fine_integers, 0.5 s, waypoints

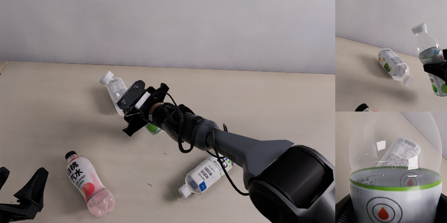R 447 98 135, 64 58 -50, 76 -56 32, 63. L 187 280 207, 99 -12 -10, -8 -95 31, 99. Camera -2 -27 677, 62 4 -79, 7 -100 0
44663,9754,13523,-21851,-13608,-14635,6301,18659,27960,20725,21242,2128,18841,9940

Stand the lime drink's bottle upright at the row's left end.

38575,20625,13425,-14212,-9476,-15833,2313,18659,27959,20727,21241,2128,18841,9940
